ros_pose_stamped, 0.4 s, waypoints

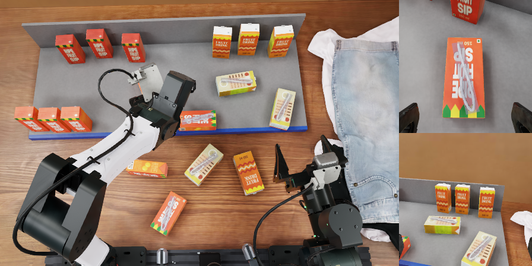R 237 -203 200, 98 19 -2, 19 -98 0, 93. L 404 131 99, 65 27 -71, 40 -92 1, 73. Camera 38 2 901, 31 1 -95, -1 -100 -2
right_pose: {position: {x: 0.2372, y: -0.2030, z: 0.1996}, orientation: {x: -0.711, y: -0.069, z: -0.696, w: 0.069}}
right_gripper: {position: 0.0929}
left_pose: {position: {x: 0.4042, y: 0.1311, z: 0.0994}, orientation: {x: -0.904, y: -0.191, z: -0.375, w: 0.073}}
left_gripper: {position: 0.0733}

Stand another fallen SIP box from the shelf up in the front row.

right_pose: {position: {x: 0.2372, y: -0.2029, z: 0.1998}, orientation: {x: -0.711, y: -0.069, z: -0.697, w: 0.069}}
left_pose: {position: {x: 0.4380, y: 0.1463, z: 0.0402}, orientation: {x: -0.906, y: -0.181, z: -0.375, w: 0.077}}
left_gripper: {position: 0.0737}
